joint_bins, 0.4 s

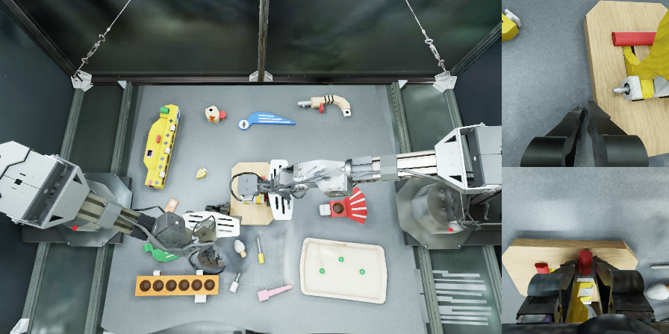R joints -6 18 17 3 39 -7, 30 -19 38, 0 27 -96, -100 -2 -1, 14. L joints -19 16 36 51 46 35, 10 105 17, 50 -26 -83, -12 -97 23, 0. Camera -146 29 828, 32 1 -95, 1 -100 0

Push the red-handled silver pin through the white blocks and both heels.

129 130 126 127 129 132 106 128 128 128 128 128 128 0
